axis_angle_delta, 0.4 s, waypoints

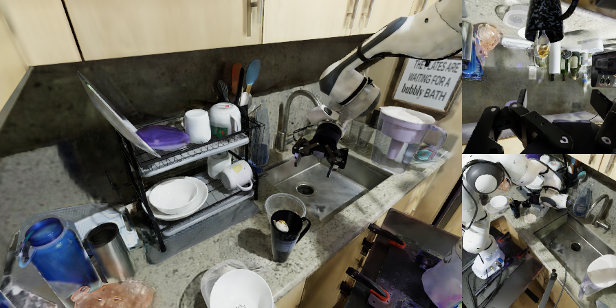R 395 58 430, -12 93 -34, -99 -14 -2, 89. Camera 214 589 803, 58 -63 -52, -75 -67 -2

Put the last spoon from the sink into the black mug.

position: -0.3 -0.1 0.1; rotation: 0.49 0.87 0.01 1.6
